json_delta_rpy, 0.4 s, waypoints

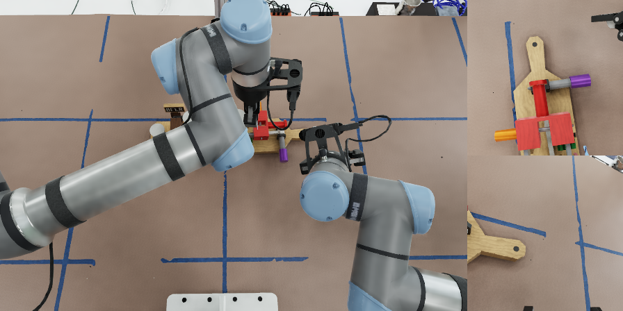R 437 -278 105, 52 -39 -77, 0 -89 45, 57. L 528 -77 155, 0 -11 -99, -99 13 -2, 42. Camera 173 -11 813, 35 -2 -94, -2 -100 2

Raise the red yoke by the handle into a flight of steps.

{"right": {"position": {"x": -1.9, "y": -2.8, "z": -5.2}, "rotation": {"roll": -1.0, "pitch": 0.0, "yaw": 1.0}, "grip": 0.66}, "left": {"position": {"x": 7.8, "y": -56.4, "z": -17.1}, "rotation": {"roll": -0.8, "pitch": 1.0, "yaw": 8.9}}}
